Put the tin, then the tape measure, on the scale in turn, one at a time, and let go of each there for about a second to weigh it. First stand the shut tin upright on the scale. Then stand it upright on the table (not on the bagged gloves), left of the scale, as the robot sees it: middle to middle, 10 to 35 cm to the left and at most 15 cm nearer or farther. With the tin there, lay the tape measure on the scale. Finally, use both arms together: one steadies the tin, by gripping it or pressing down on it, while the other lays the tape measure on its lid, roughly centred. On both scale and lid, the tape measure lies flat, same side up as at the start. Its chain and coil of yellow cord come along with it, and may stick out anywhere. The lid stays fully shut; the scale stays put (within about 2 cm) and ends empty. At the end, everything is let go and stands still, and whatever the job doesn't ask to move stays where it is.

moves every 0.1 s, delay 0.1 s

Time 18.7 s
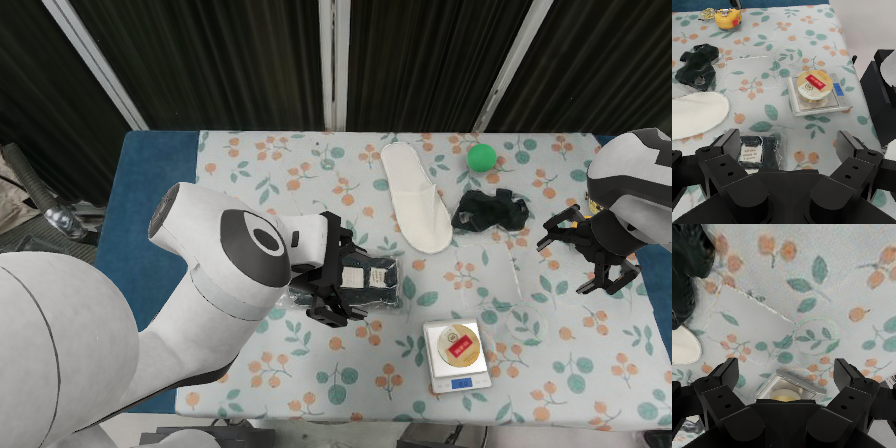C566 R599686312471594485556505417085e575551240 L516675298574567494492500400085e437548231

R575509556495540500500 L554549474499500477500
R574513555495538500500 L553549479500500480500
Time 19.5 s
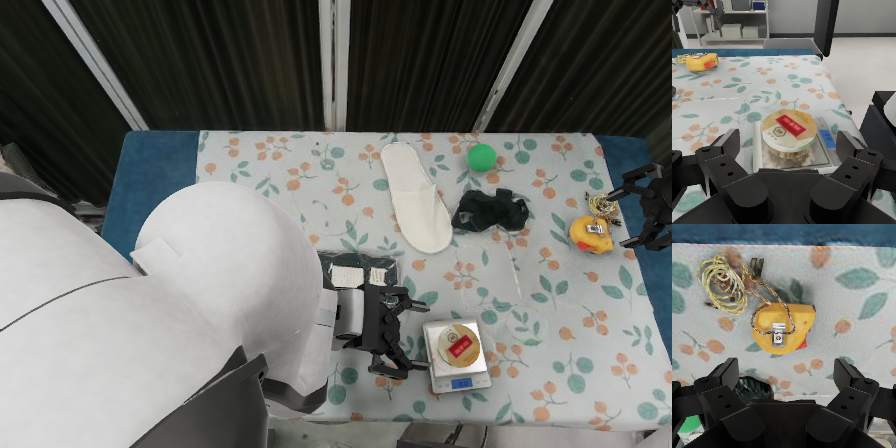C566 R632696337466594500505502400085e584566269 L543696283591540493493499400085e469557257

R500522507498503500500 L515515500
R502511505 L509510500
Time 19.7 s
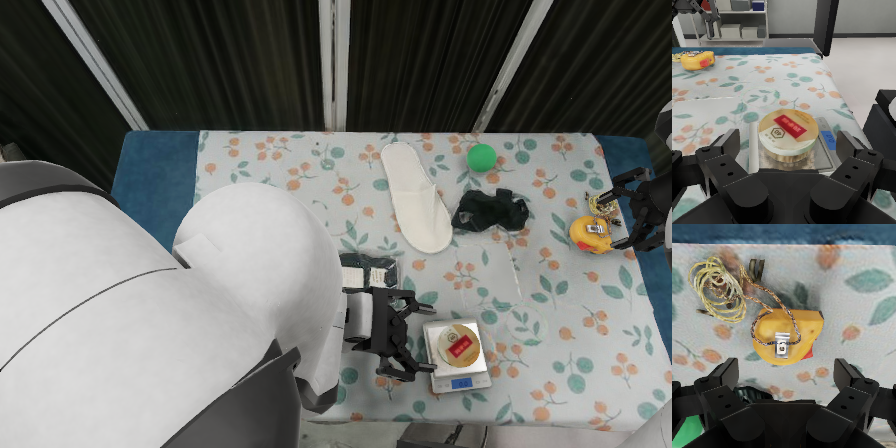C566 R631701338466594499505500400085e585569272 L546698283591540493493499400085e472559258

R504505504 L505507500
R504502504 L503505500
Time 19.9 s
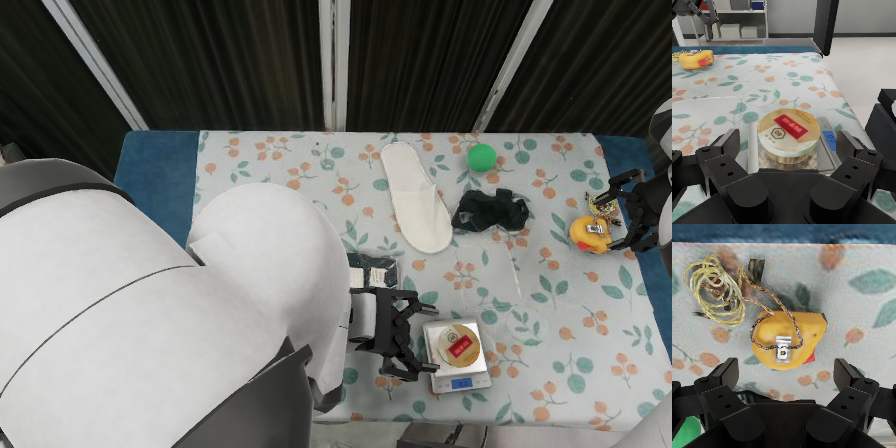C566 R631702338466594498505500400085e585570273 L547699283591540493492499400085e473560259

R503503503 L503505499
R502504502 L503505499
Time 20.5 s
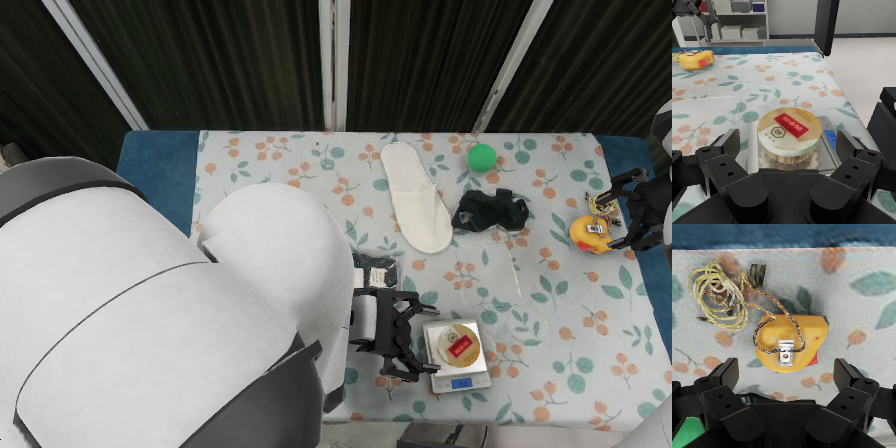C566 R632702339466594499502500400085e586570273 L547700283592539493493500400085e475561260

hold
hold
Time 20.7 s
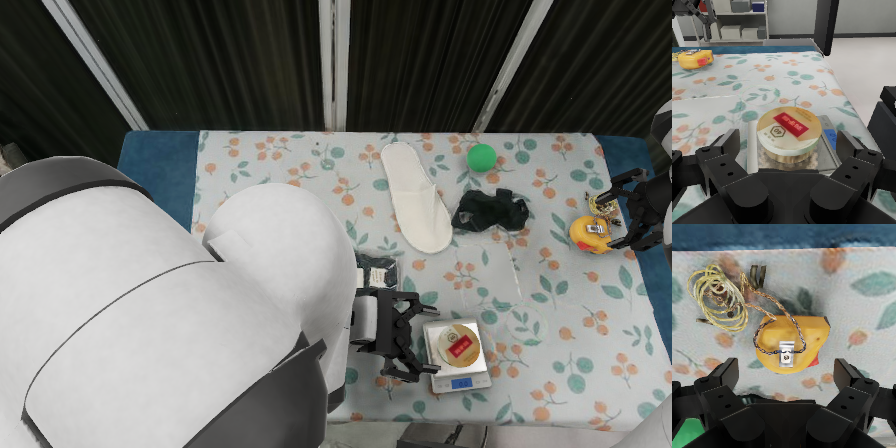C566 R632703339466594499502500400085e586570273 L548701283592539493492500400085e475561260

hold
hold
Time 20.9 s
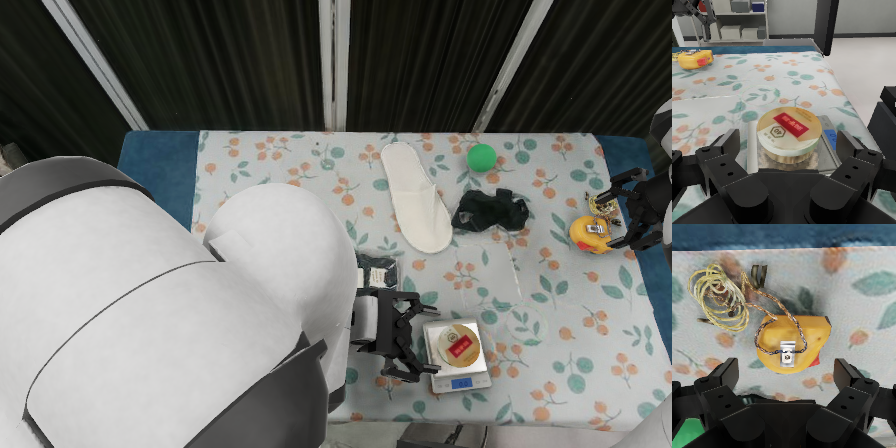C566 R632703339466594499502500400085e586570274 L548701283592539493492500400085e475562260

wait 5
R498506499 L504503500
R496511500 L508508499
R494516500 L513512499
R492519500 L516516498
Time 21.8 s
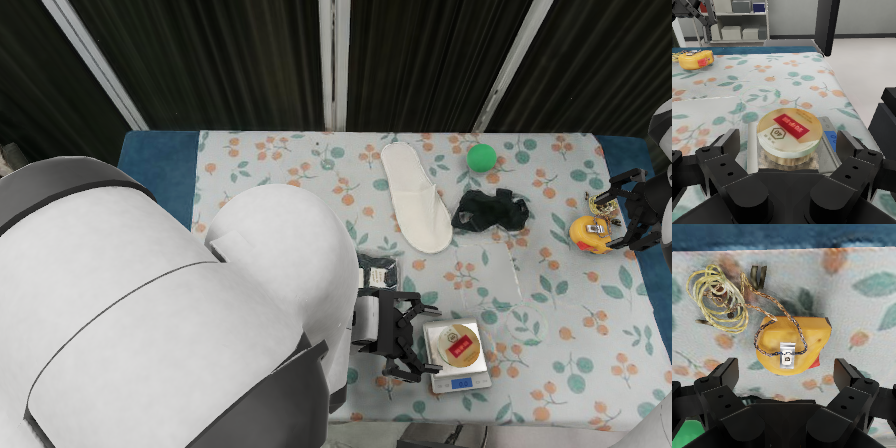C566 R632703339466594499502500400085e586571274 L548701283592539494493500400085e475562260

R492520500 L517518499
R491520500 L518519499
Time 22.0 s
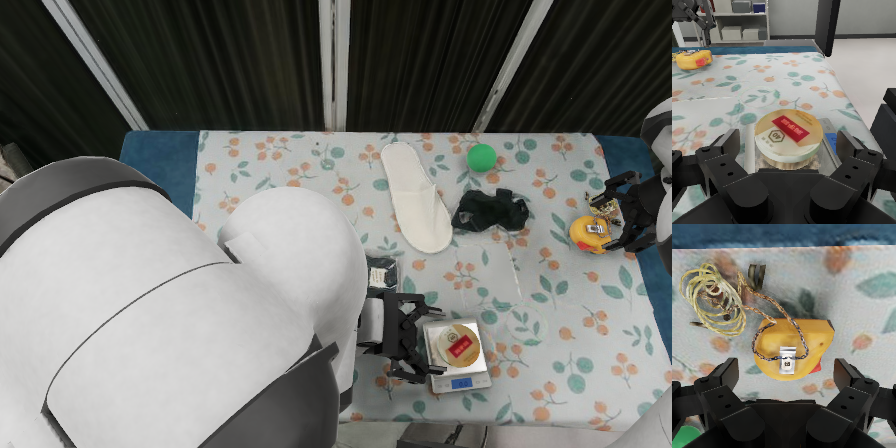C566 R631706339467594498503499400085e586572275 L551702282592539494493500400085e477563261

R492518498 L518519500
R492516496 L518518500
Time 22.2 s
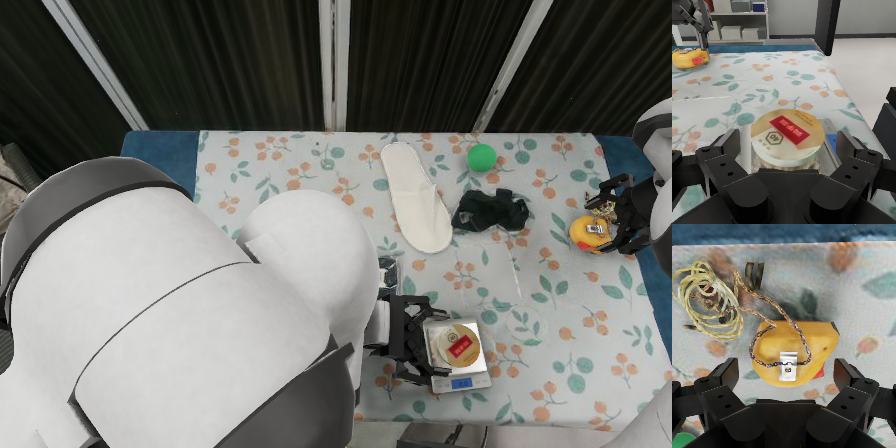C566 R630709339467594498502498400085e586573277 L553704282592539494493500400085e480565262

R494511496 L517517500
R496506497 L517517500
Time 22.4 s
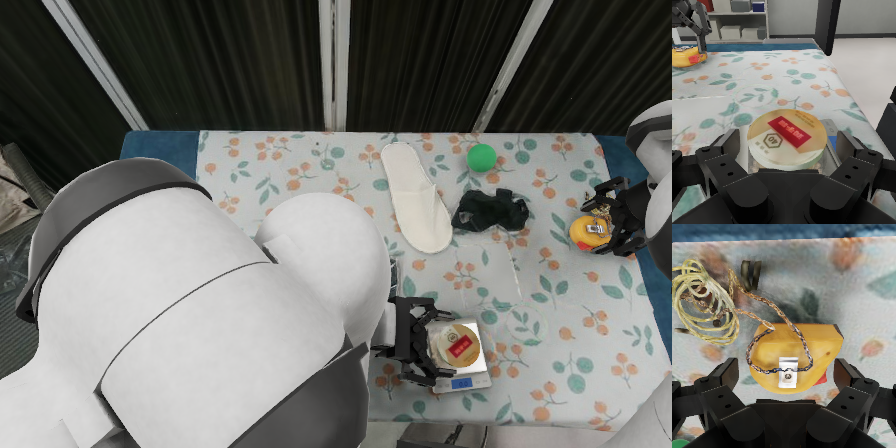C566 R630712339467594497502498400085e586574278 L556706282592539493493500400085e482566262

R497502498503500501500 L512514501
R497500498503500501500 L507511501
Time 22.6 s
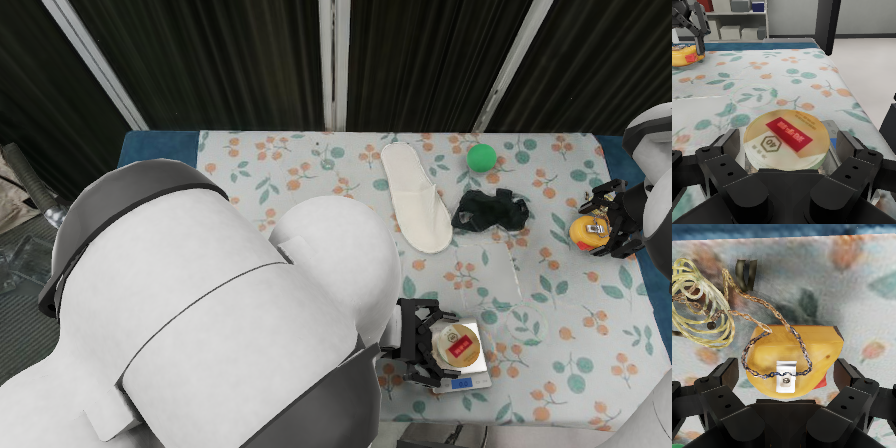C566 R629713339467594497502497400085e586575278 L558707281592539493493500400085e483568263

R497499498503500502500 L503508502
R496499498502500502500 L501505502
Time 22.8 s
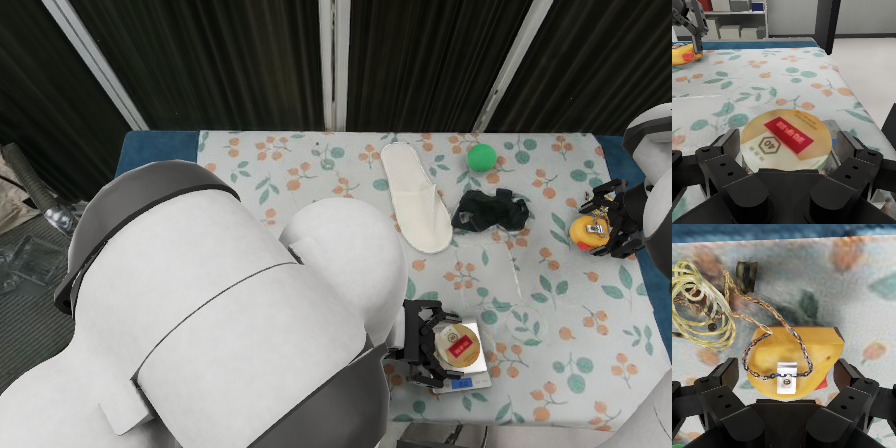C566 R629713339467594498501498400085e586575278 L559708281592539493493500400085e485569263

R497499498 L501504502
R497498498 L501503502
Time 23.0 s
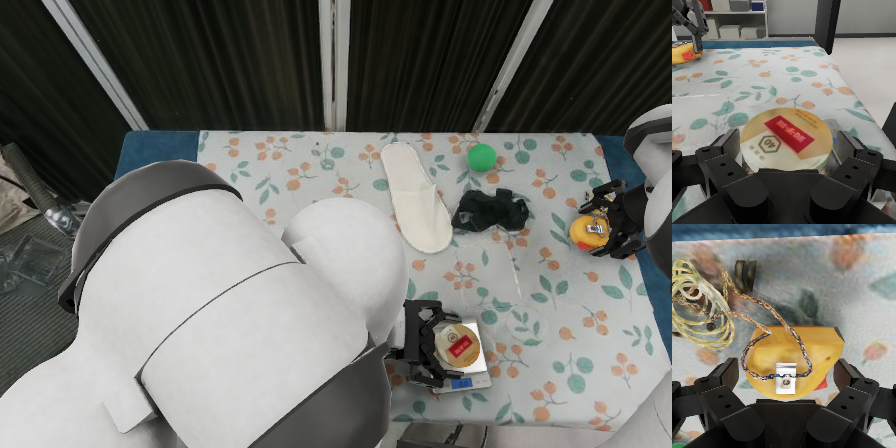C566 R629713339466594498501499400085e587575278 L559709281592539493492500400085e485569264

R498498499 L500503502
R498497500 L500503501
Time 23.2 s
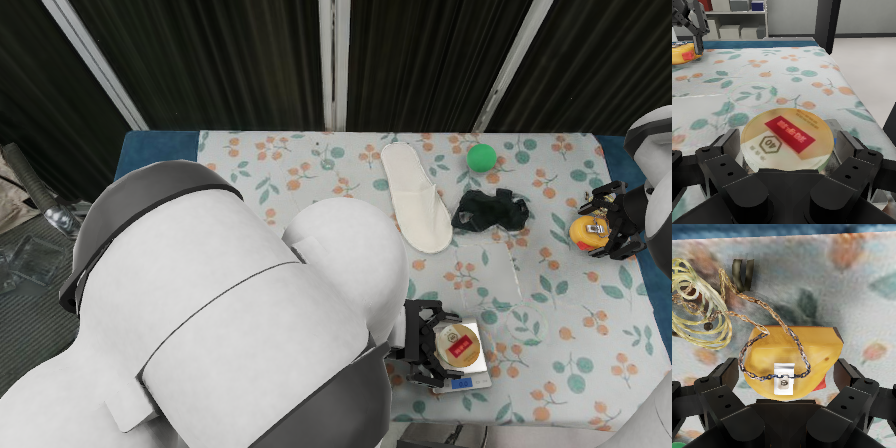C566 R629714338466594499501499400085e587575278 L559709281592539493492500400085e485569264

R499497500 L500503501
R499497500
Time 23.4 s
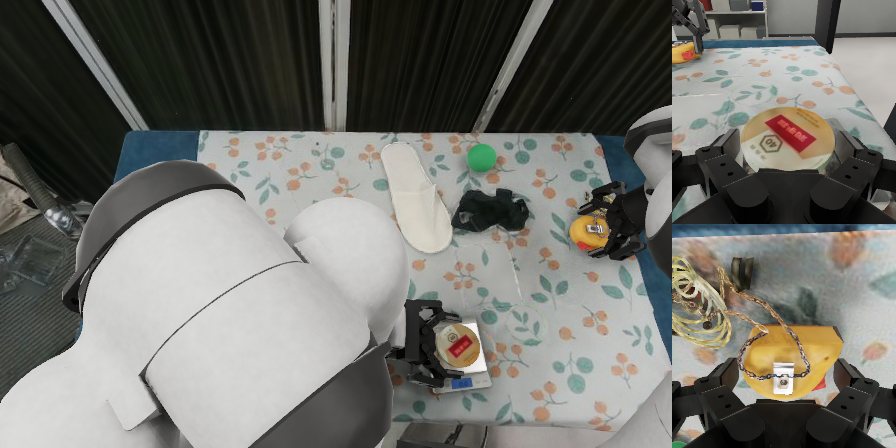C566 R629714338466594499501499400085e587575278 L559709281592539493492500400085e485569264

R500498500
hold
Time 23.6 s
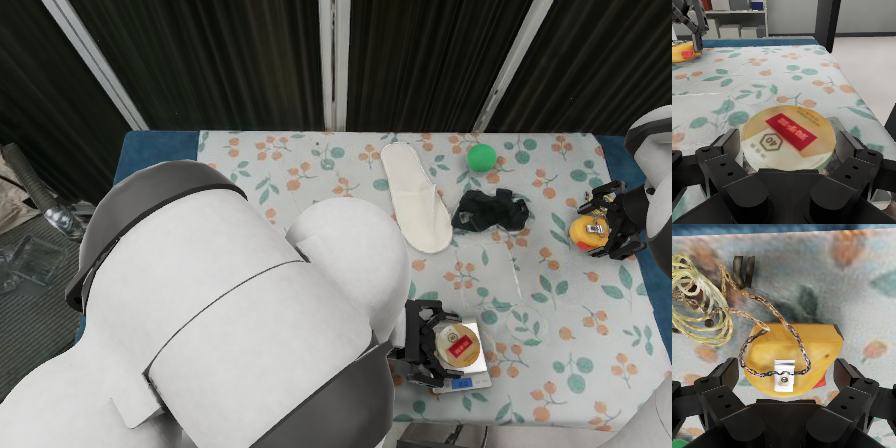C566 R629713338466594499501500400085e587574277 L559710282592539493492500400085e486570264

hold
hold
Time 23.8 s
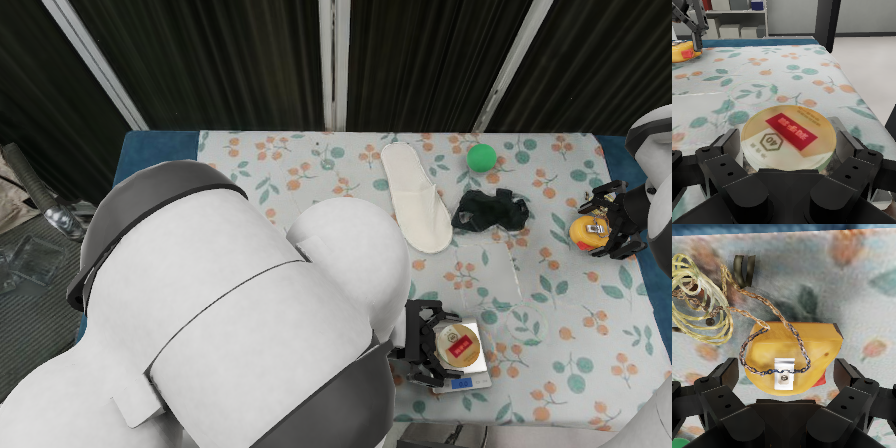C566 R629713338466594499501500400085e587574277 L559710282592539493492500400085e486570264

hold
R500500500500500500460 L499499500500500500460
R500500500500500500460 L499499500500500500460
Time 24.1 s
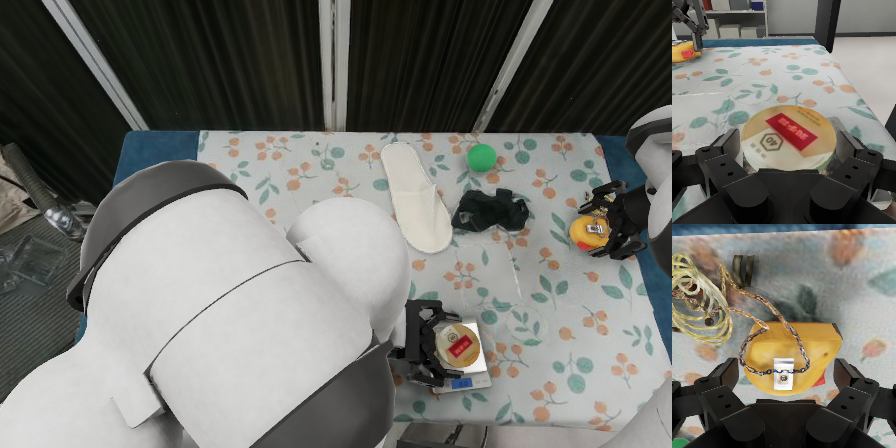C566 R629713338465594499501500400083e587574277 L559710282592539493492500400083e486570264

R500500500500500500460 L499499500500500500460
R500500500500500500460 L499499500500500500460
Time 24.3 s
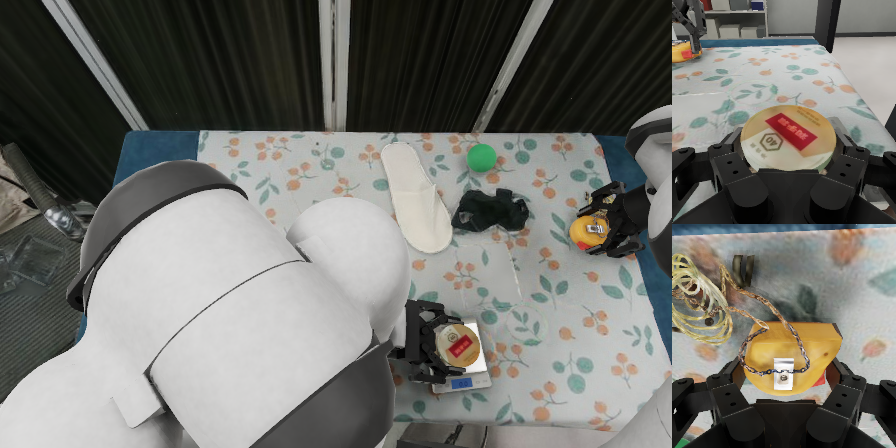C566 R629713338465594499501500400068e587574277 L559710282592539493492500400071e486570264

R500500500500500500460 L499499500500500501460
R500500500500500500460 L499499500500500500460
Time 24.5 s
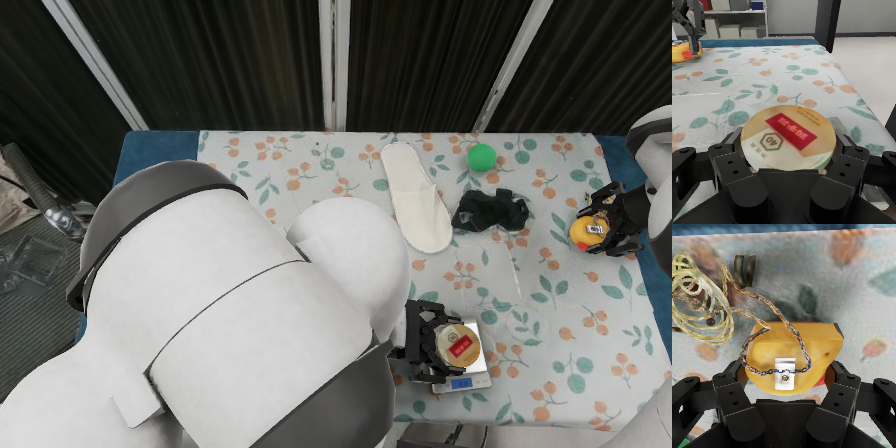C566 R629713338465594499501500400065e587574277 L559710282592539493492500400071e486570264

R500494499500500500460 L494493500
R499487499 L489487499
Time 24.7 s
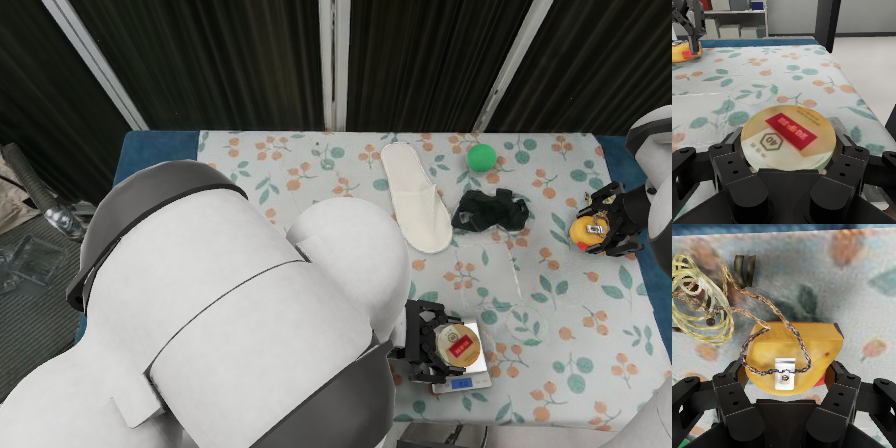C566 R629713338465594499501500400065e587574277 L559710282592539493492500400071e486570264

R496473496 L470483498
R492460494 L453479497
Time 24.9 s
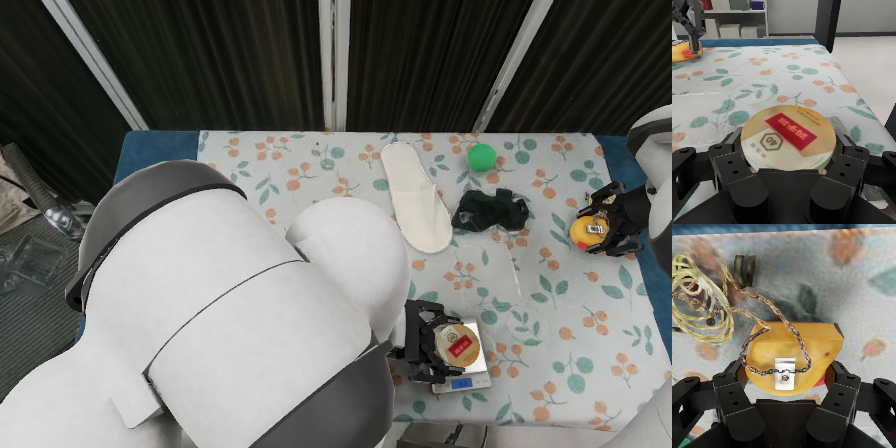C566 R628712338465594500501500400065e586573277 L559710282592539493493500400071e485569264

R481452484499498500490 L432479495
R471447475498497500490 L419478494
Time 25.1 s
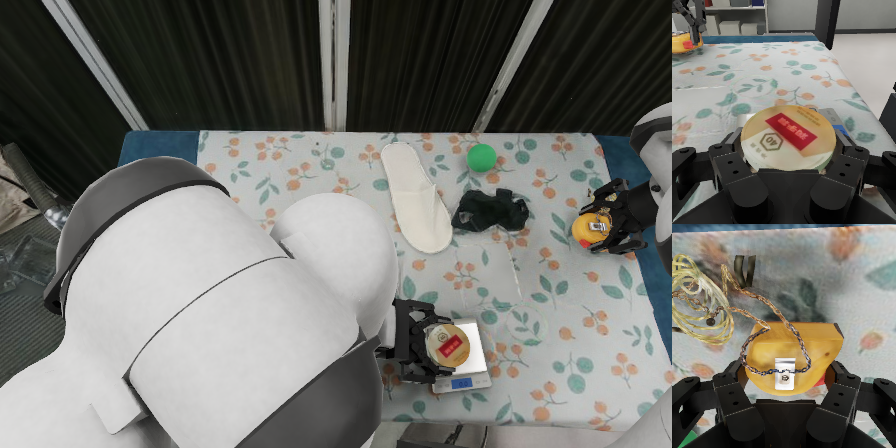C566 R628708338466594501502502400065e586571274 L552709282591541493493500400071e482568264

R456453463498491500490 L414480492499500497490
R446460454498485500490 L414482490499500496490
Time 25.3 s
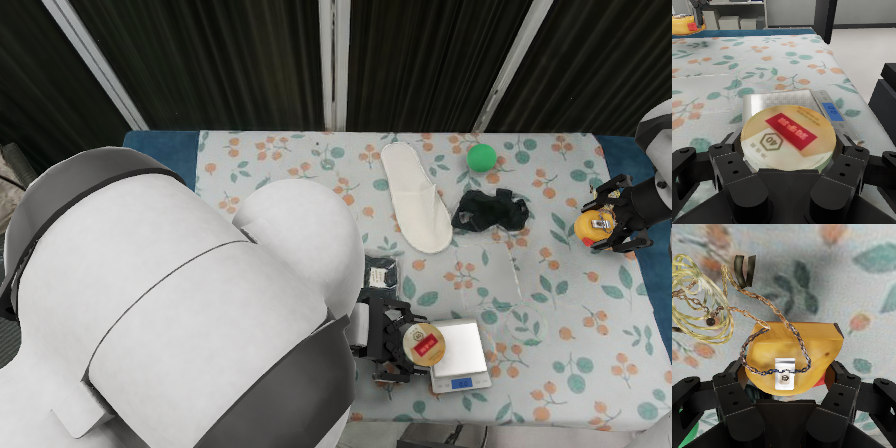C566 R625702336466594500504502400065e584566269 L540709282590543493492500400071e477565265

R439471448498480500490 L423486489499500495490
R437480445498476499490 L432490489499500495490
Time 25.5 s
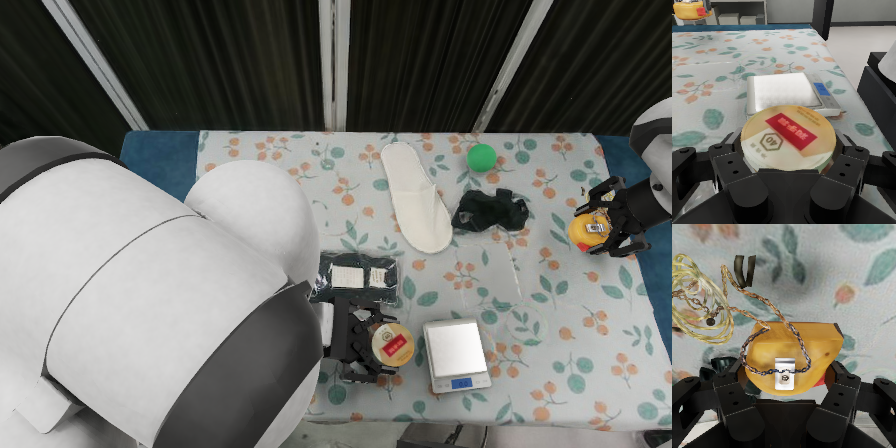C566 R617697331465594497512501401065e581561262 L527708282590543493492500400071e472563267

R438488445499472499490 L448496490499500495490
R440493447500470499490 L460502492500500495490
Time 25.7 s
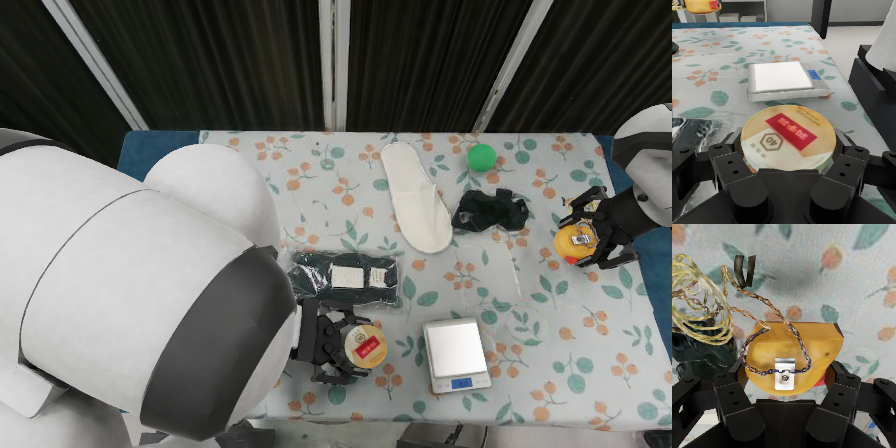C566 R610695325465594493520500402065e578557257 L518708281590543493492500400071e469563269

R441495448501469499490 L476507492499500495490
R443495449502468499490 L487512492499501496490
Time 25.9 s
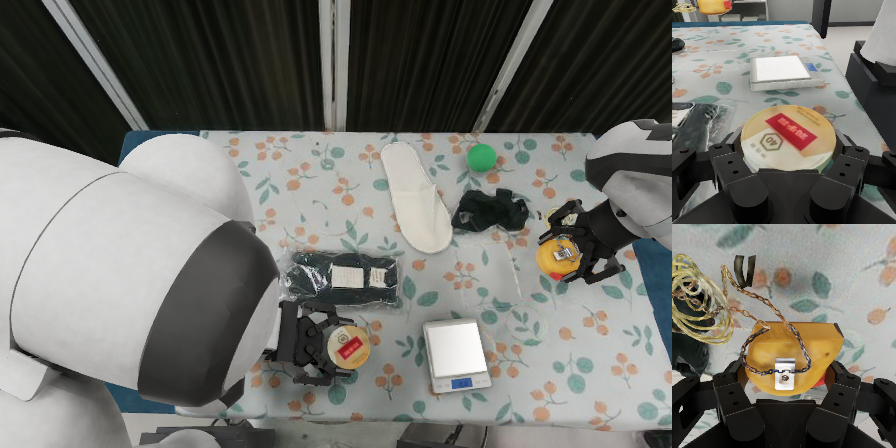C566 R598695316467593485538499408065e575554250 L509709281590543494493501400071e466564272

R444495450502469499490 L494514492498501496490
R444494451502470499490 L498515493499501496490
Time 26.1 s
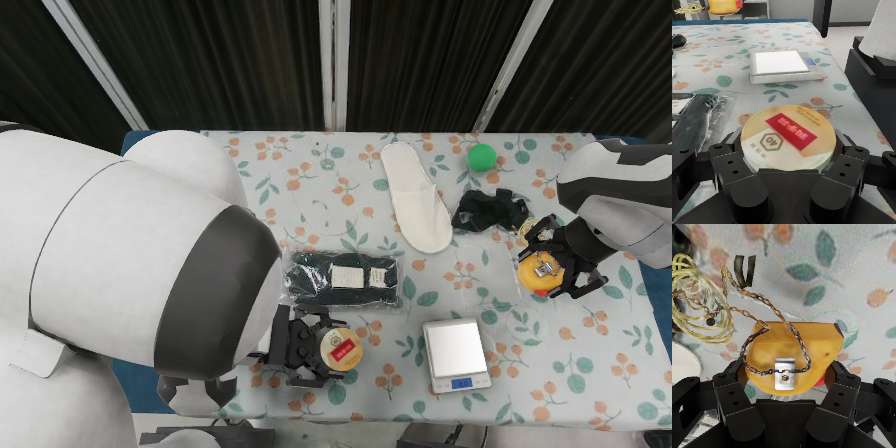C566 R588695308470593480553499415065e573552245 L507711280590543494493501400071e466566275

R444496452502472499490 L499510496499501496490
R445498453503474499490 L500505497499500496490
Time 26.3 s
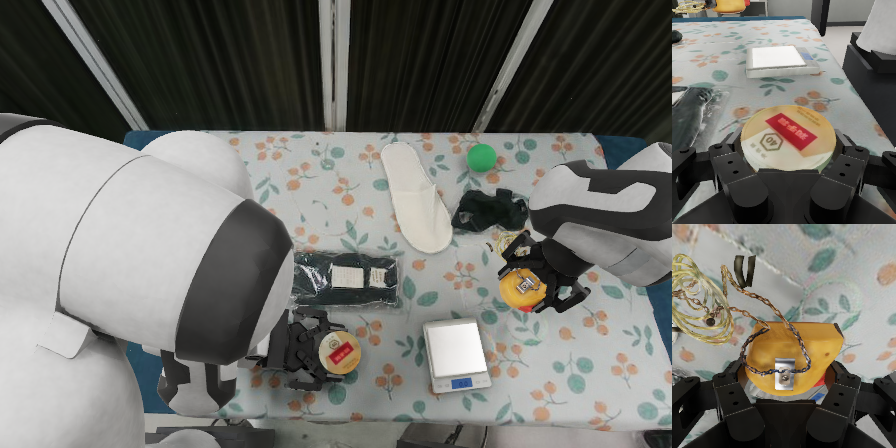C566 R579695301473593476565499424065e571550239 L506713279590542494493501400071e467568277

R449501457503476499490 L501501499499500496490
R453504460503478499490 L501500499499500497490
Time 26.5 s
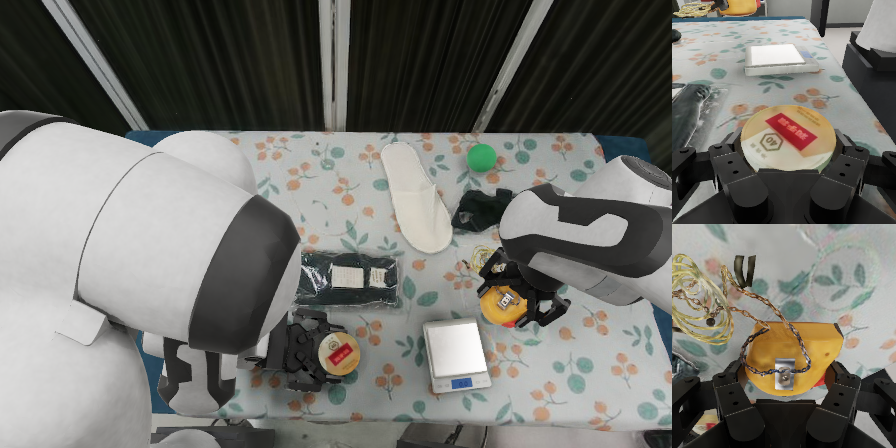C566 R570696294476593473574499433065e570549234 L506714279591542494493501400071e468569278

R461509467502483499490 L501500499499500497490
R467513473502488499490
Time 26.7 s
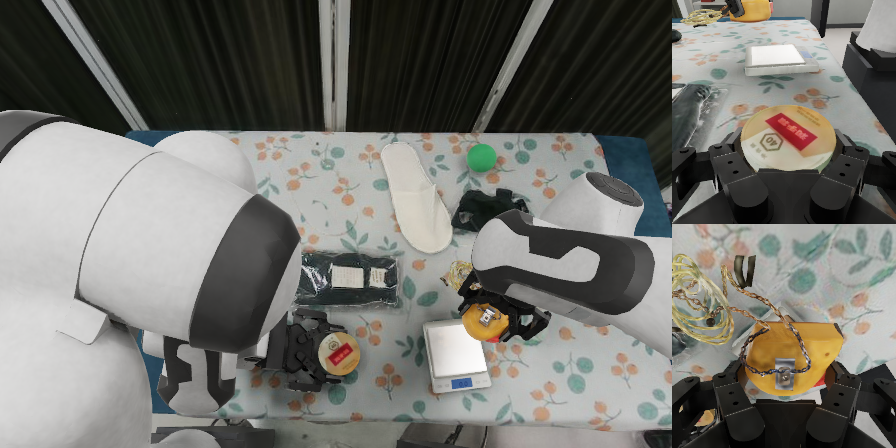C566 R563697288479593471581500441065e569548230 L507714279591541494493501400071e468569279

R477517482502493500490 L501500498499501498514
R483519490501497500490 L500500498499501498514
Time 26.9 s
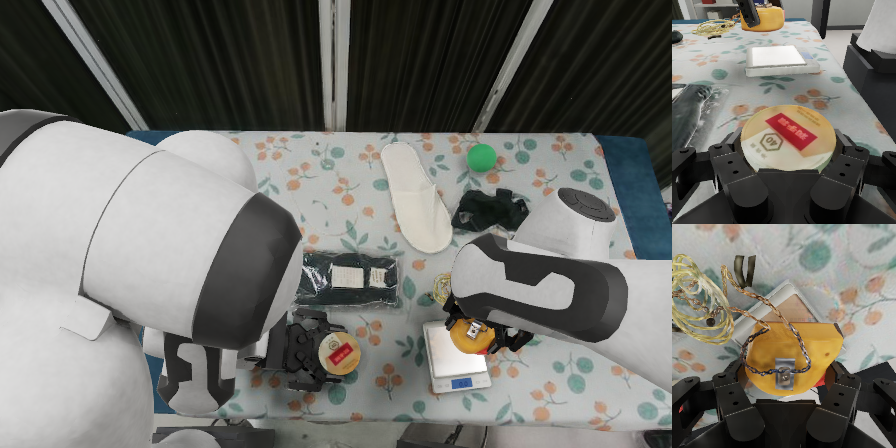C566 R558700283482594470585499447065e568548229 L507714279591540494493501400071e468570279

R491518496 L500500498499501499514
R495518500 L501499498499501499508
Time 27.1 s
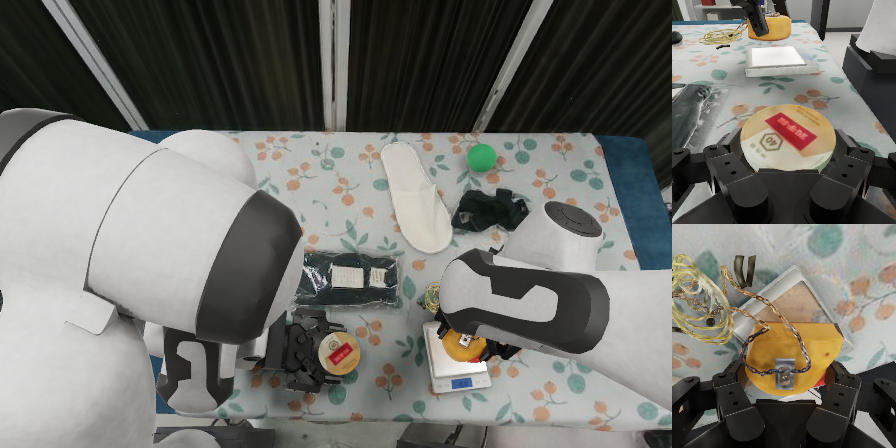C566 R556702281483594471586500448065e567548230 L507714279592540493493500400081e468571280

R498517502 L501498499
R498516502 L501498499
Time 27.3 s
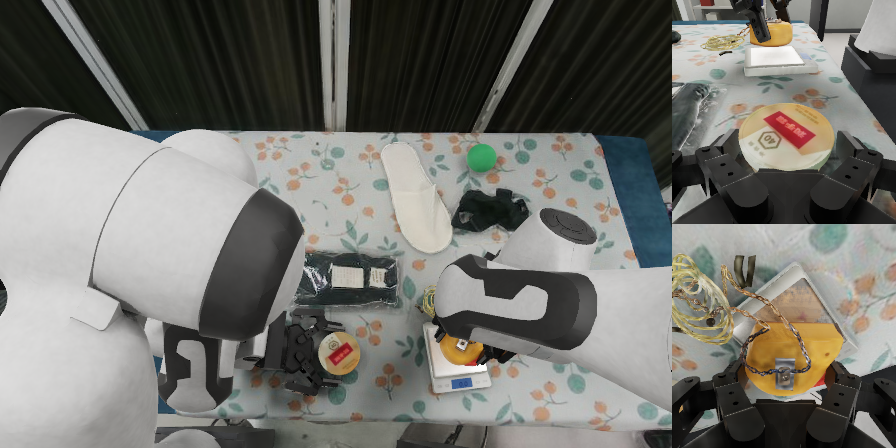C566 R555705280483594471586500448065e566549232 L506714278592539493492500400085e469571281

R498512503 L501498500
R497508504
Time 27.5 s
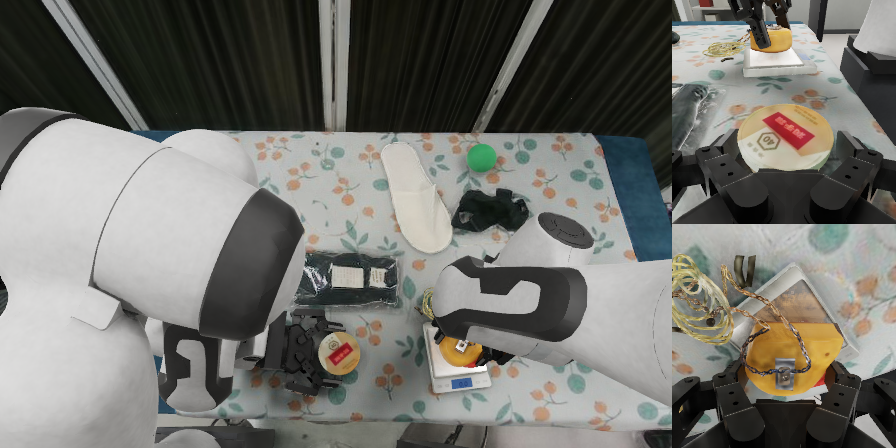C566 R556707279483594471586500448065e566549235 L507714278592539492492500400085e469571281

R497504505
R496502506
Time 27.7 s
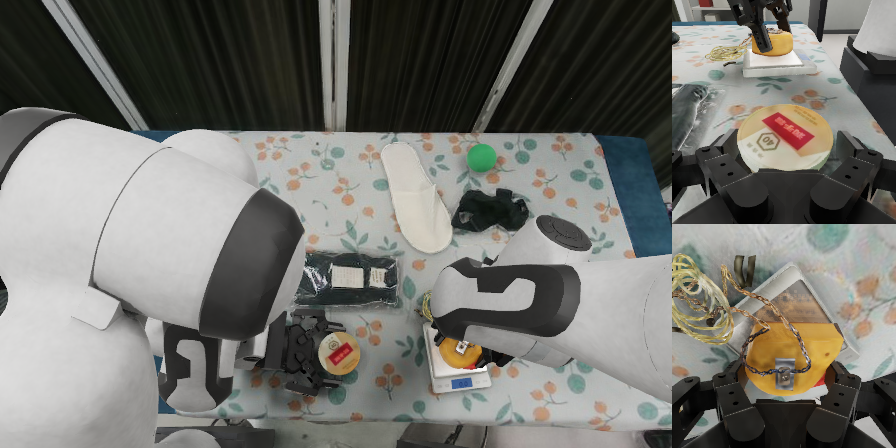C566 R556708279483594471586499448065e565549236 L507714278592539492492500400085e469571281

R496501507
R496501507
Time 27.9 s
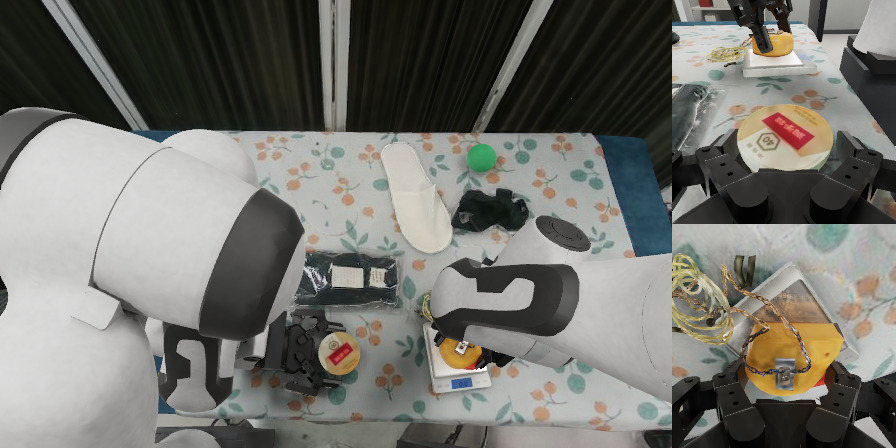C566 R556708279483594471586499448065e565549237 L507714278592539492492500400085e469571281

R497501506
R499501505
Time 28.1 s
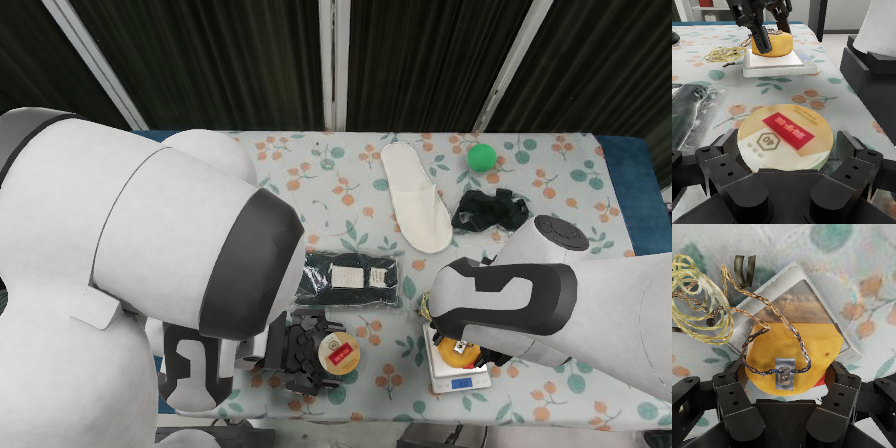C566 R555708279483594471586500448065e565549237 L507714278592539492492500400085e469571281

R500501504
R501501502
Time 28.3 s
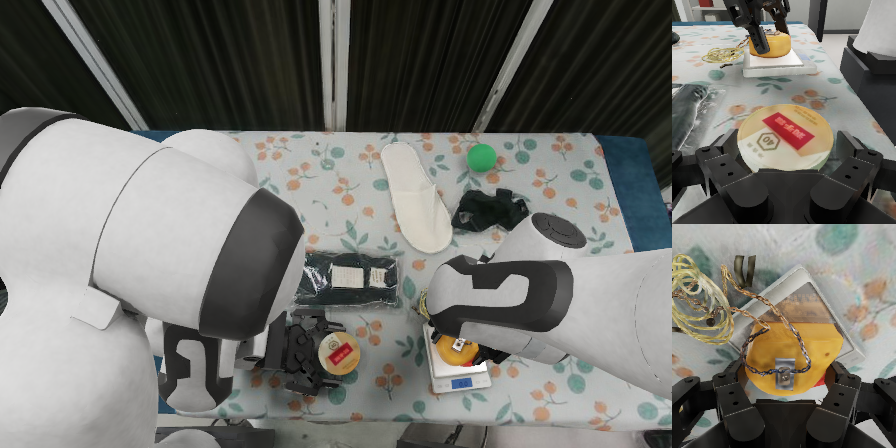C566 R555708280483594471586500449065e565549238 L507714278592539492492500400085e469571281

hold
hold
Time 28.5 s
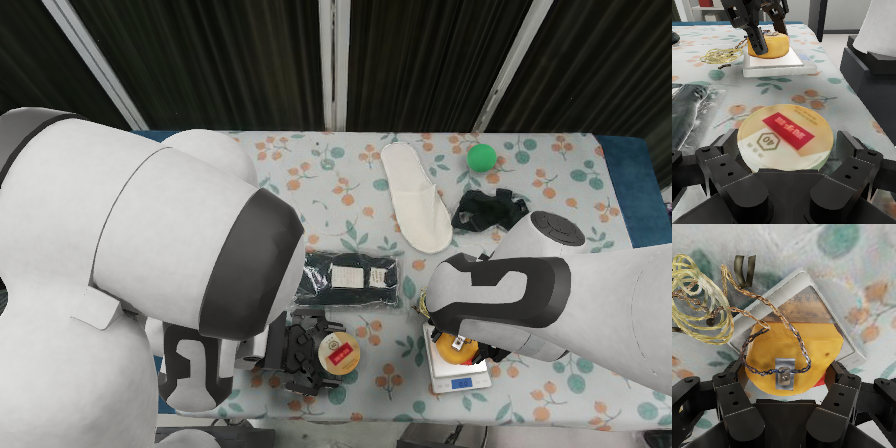C566 R555708281483594471586499449065e565550239 L507714278592539492492500400085e469571281

hold
hold
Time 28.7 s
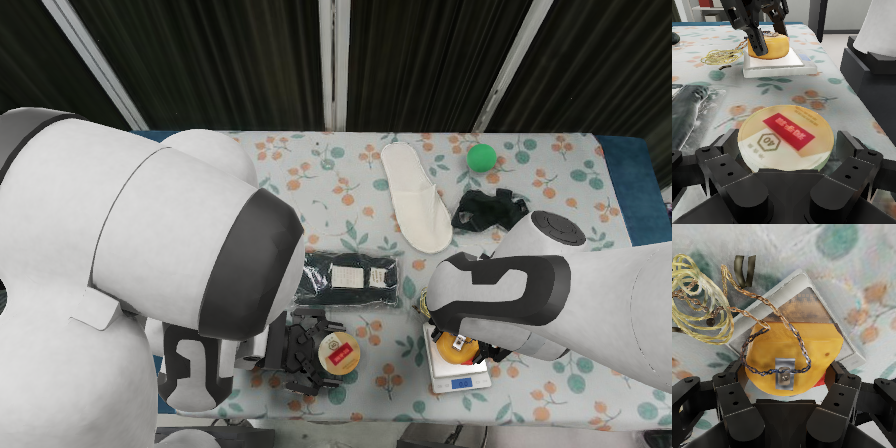C566 R555708281483594470586499448065e565550239 L507714278592539492492500400085e468571281

R500498499
R499498499
R499498499
R499498499
R500498499
R500500499500500501520
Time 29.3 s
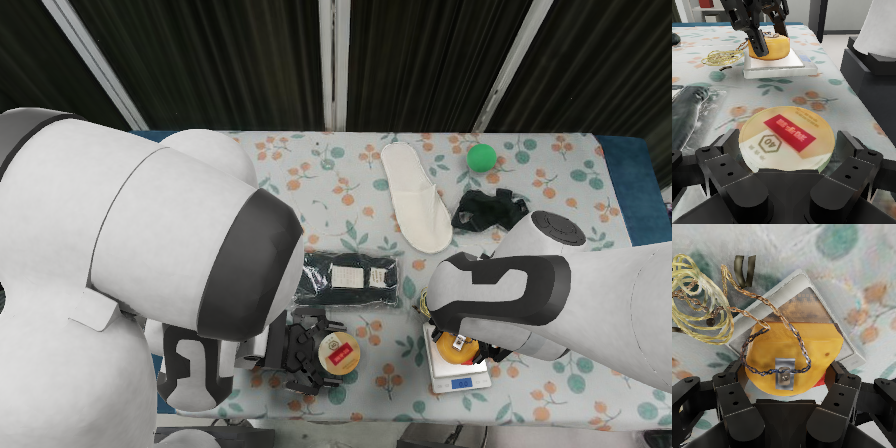C566 R555708281483594470586499448065e565550239 L507714278592539492492500400085e468571280

R500502499500500501520
R500502499500500501520
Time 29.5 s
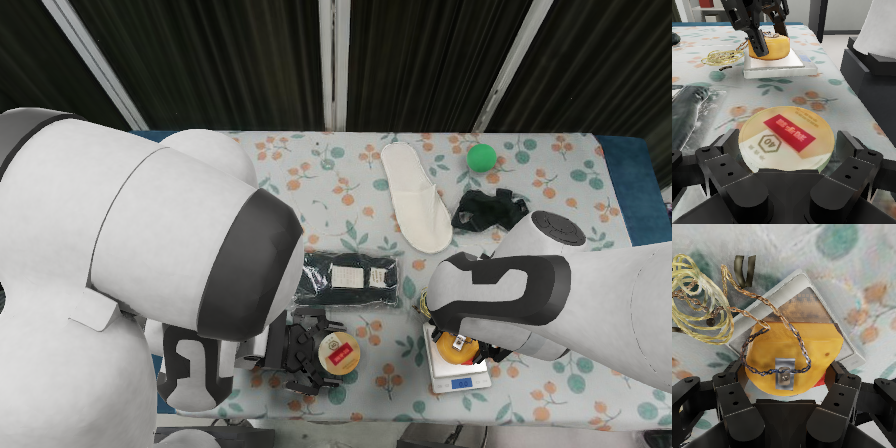C566 R555708281483594470586500449065e565550239 L507714278592539492492500400085e468571280

R500503499500500500513
R500503499
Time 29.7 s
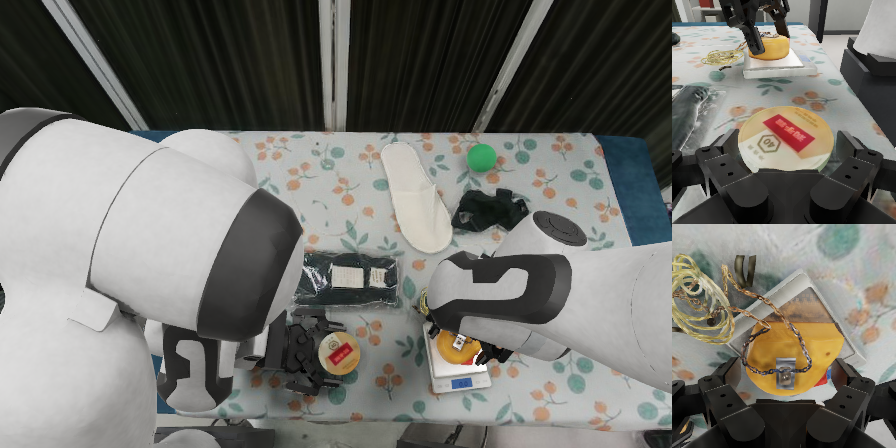C566 R555708281482594471586500449083e565550239 L507714278592539492492500400085e468571280

R500503499
R500503499
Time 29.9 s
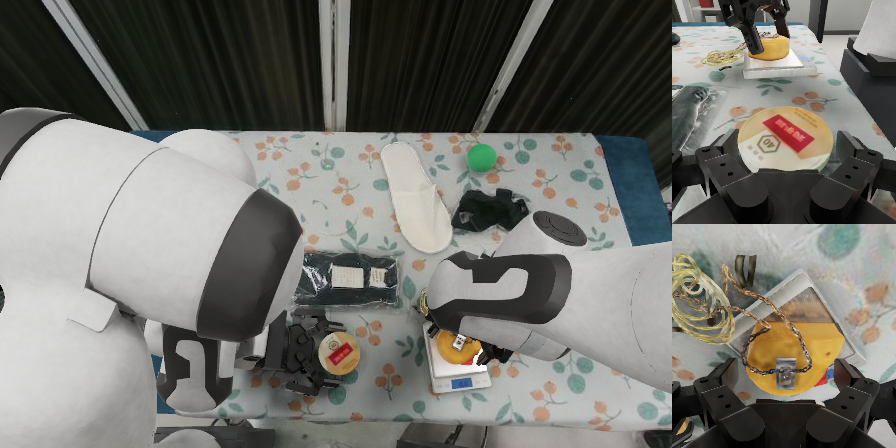C566 R555709281482594471586500448085e565550239 L507714278592539492492500400085e468571280

R501503499
R501503499
R501503499
R501502499
R501502499
hold
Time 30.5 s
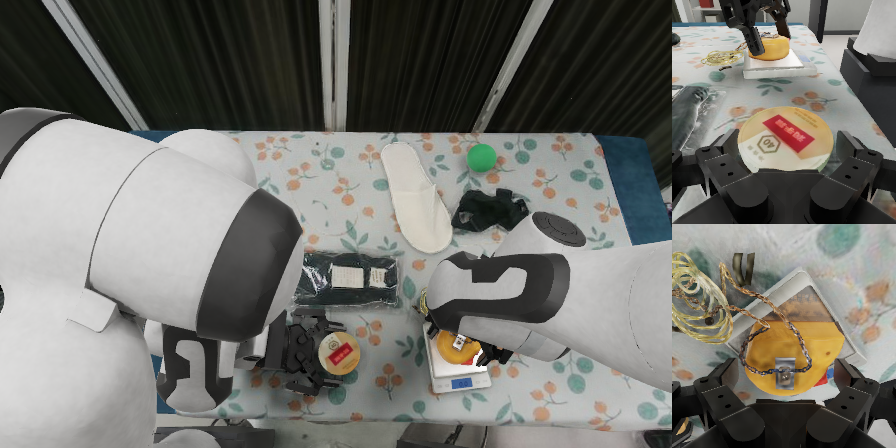C566 R555709280482594470586500448085e565550239 L507714278592539492492500400085e468571280

hold
hold
